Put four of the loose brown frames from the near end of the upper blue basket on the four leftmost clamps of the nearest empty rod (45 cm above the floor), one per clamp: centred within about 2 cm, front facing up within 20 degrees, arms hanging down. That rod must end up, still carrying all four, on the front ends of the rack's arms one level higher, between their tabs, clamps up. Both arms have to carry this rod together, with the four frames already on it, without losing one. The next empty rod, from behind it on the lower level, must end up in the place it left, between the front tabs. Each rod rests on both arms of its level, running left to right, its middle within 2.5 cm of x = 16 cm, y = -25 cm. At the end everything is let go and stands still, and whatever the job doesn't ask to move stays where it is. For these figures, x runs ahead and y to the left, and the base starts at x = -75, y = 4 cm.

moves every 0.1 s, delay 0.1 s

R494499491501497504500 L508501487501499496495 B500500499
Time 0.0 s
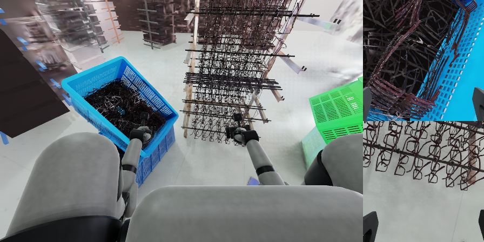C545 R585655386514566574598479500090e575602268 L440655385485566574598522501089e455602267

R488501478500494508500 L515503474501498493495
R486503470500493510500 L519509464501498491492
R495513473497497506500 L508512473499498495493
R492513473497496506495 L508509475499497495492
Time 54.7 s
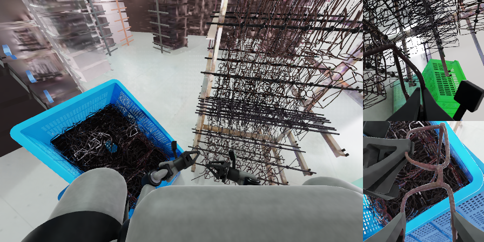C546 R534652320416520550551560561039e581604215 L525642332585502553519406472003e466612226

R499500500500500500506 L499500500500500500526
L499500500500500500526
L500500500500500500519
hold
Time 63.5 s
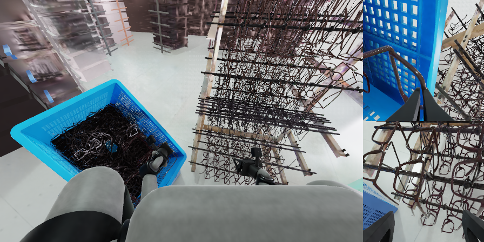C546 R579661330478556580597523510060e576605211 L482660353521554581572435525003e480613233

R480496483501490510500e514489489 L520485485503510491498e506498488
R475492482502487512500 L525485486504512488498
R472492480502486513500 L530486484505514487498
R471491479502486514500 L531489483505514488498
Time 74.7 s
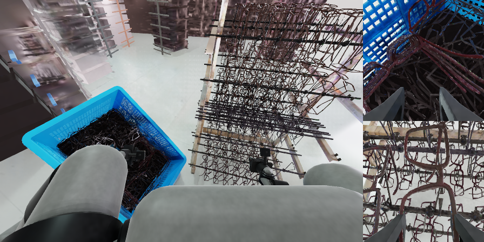C546 R608675342510557582599501487040e578607230 L438673347537580548499552414030e424589248

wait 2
R500507500498500500500
R500515500496499501500
R501516503496499501500
R502508509497500501500
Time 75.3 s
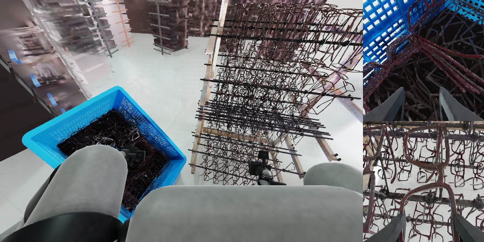C546 R608681339509561579599501487040e578607231 L438673347537580548499552414030e424589248

R501504509
R500503508
R498503506
R497500507
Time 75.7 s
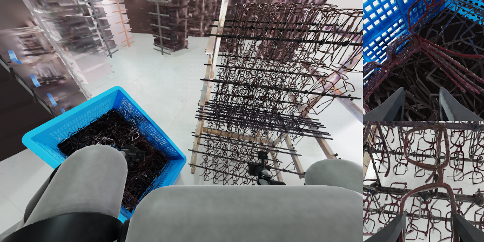C546 R609685340509564576599501487039e579607235 L438673347537580548499552414030e424589248

R497499506
R497498504
R497497504501499501521
R497497504501499501521
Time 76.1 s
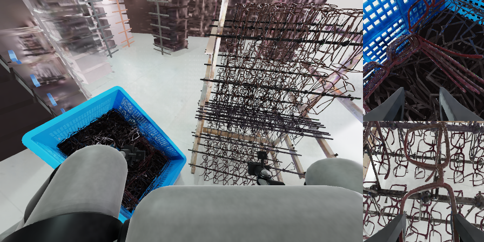C546 R609686341509563577599501487043e579607236 L438673347537580548499552414030e424589248

R498497504501500501514
R499497504
R499497504
R499497503
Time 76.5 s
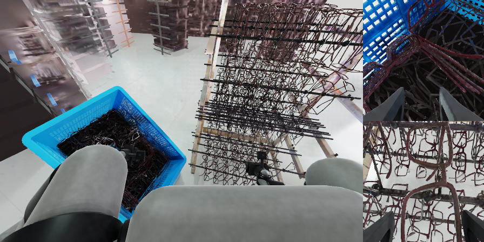C546 R609686341509563577599502488060e579607236 L438673347537580548499552414030e424589248

R500496503
R499488491
R498480480
R497480472
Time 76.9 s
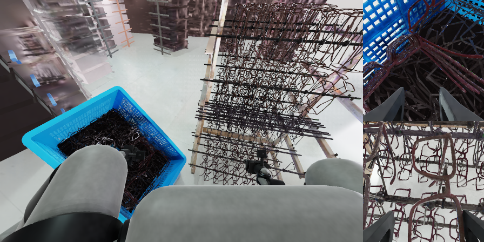C546 R607680343508560579599502489060e579607234 L438673347537580548499552414030e424589248

R497494463496501500500
R494499473496495497500
R496497486498490493500
R496498493499485490500
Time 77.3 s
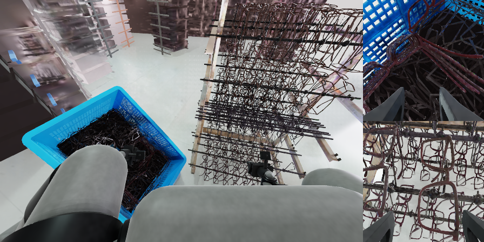C546 R606675335506561579600499493060e580605224 L438673347537580548499552414030e424589248

R492500494499482490500
R493502493498482490495
R495502494498483490495
R494504495497483490493
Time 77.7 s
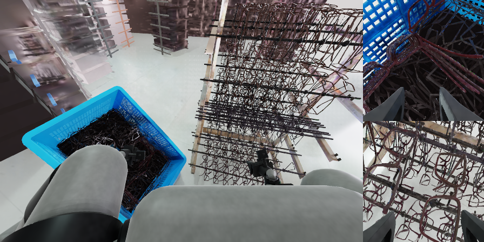C546 R604673337496560580597485516057e587602224 L438673347537580548499552414030e424589248

R493503498498483490500
R494501501499483490500
R496497506500482490500
R496494509500482489500
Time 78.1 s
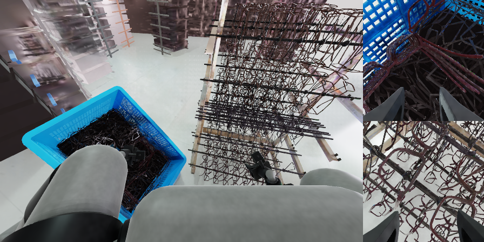C546 R600675336485563576588473539051e593598225 L438673347537580548499552414030e424589248

R497495508500482489500
R495496507500482490495
R497496507500483489495
R496496507500483489493
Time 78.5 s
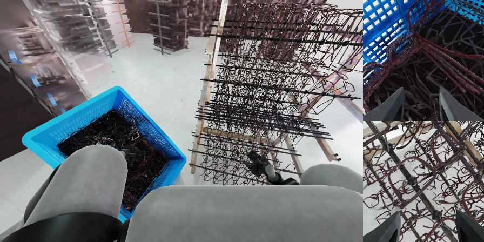C546 R597674339476566572571462559047e599595231 L438673347537580548499552414030e424589248

R496495508500482490500
R497496507500483490500
R497495508501483489500
R495496508501482489500
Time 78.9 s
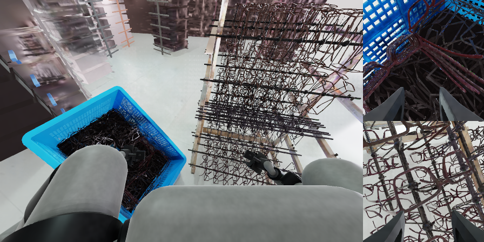C546 R594673341469569565549453574042e603592236 L438673347537580548499552414030e424589248

R497496507500483490500
R499495507500485491495
R498495507500486491495
R498497505500489493500
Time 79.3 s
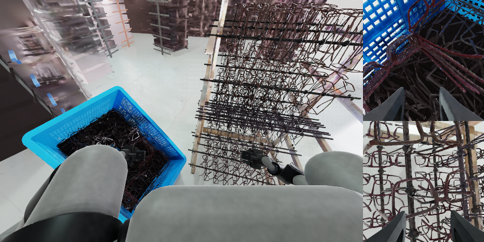C546 R591672344464573557524448582038e605589243 L438673347537580548499552414030e424589248

R498497505500489493500
R499497504500488492500
R498496505500488494500
R501496503500494497500
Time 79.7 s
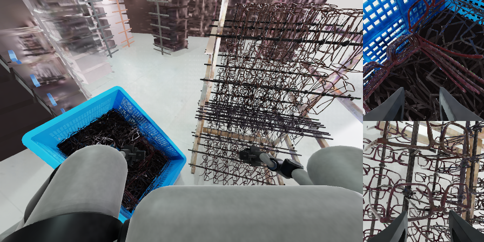C546 R589672345462577551505446584036e606588247 L438673347537580548499552414030e424589248

R503498502
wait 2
B500495497
B499490495
B498485493
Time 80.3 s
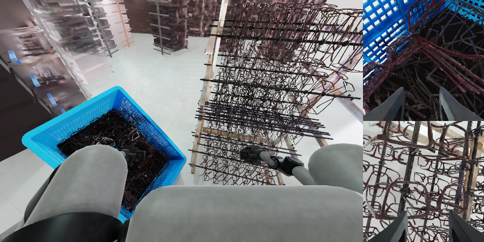C546 R590672346462578550501446584036e607587248 L438673347538580548499552414030e425589248

B497482492
B497481492
B496482492
B496482492
